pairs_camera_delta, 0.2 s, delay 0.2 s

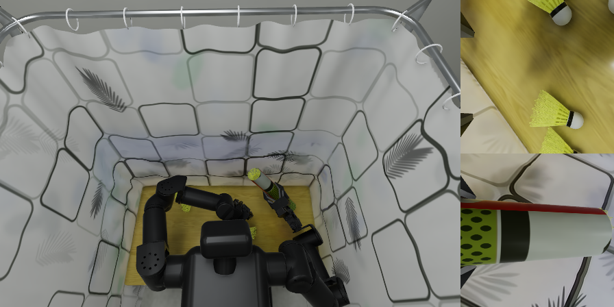R 203 174 1323, -50 -77 41, 77 -61 -21, 66. L 69 281 1353, 15 -1 99, -74 -66 11, 80. Camera 1436, -1 -52 -85

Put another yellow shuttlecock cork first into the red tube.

R: position x=+0 y=+0 z=+0 rotation rx=+0.1 ry=+0.0 rz=+0.0 grip=-42 | L: position x=-78 y=+23 z=+53 rotation rx=-1.4 ry=-10.4 rz=+15.4 grip=+1
